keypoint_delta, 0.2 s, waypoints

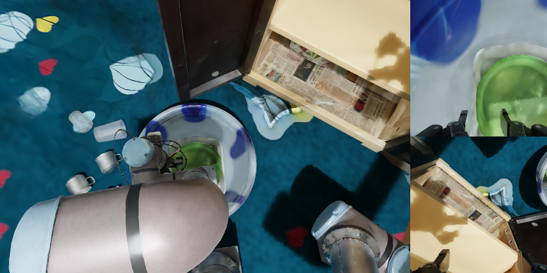R 463 479 237, -10 88 46, -99 -3 -17, 87. L -129 997 141, 14 99 1, 99 -15 9, 45. Camera 1101, 0 97 25, 100 0 0

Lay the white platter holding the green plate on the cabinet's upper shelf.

R500500500504500501496500499 L502541500504499501495500500
